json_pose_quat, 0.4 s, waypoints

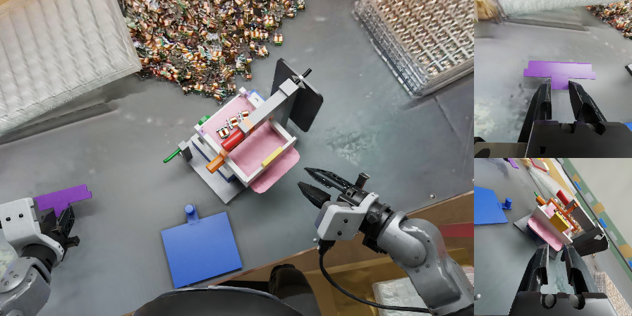R 247 -105 137, 58 74 -34, 72 -27 64, 22. L 201 308 53, 73 9 -68, 25 -96 14, 26. Camera 107 3 718, 28 0 -96, 2 -100 0
{"right": {"position": [0.247, -0.105, 0.137], "rotation": [0.047, -0.556, -0.600, -0.572], "gripper": 0.022}, "left": {"position": [0.201, 0.308, 0.053], "rotation": [0.013, 0.905, 0.143, 0.401], "gripper": 0.026}}

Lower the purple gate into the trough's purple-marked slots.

{"right": {"position": [0.219, -0.107, 0.114], "rotation": [-0.049, -0.368, -0.733, -0.569]}, "left": {"position": [0.201, 0.183, 0.078], "rotation": [0.152, 0.855, -0.004, 0.496], "gripper": 0.000}}
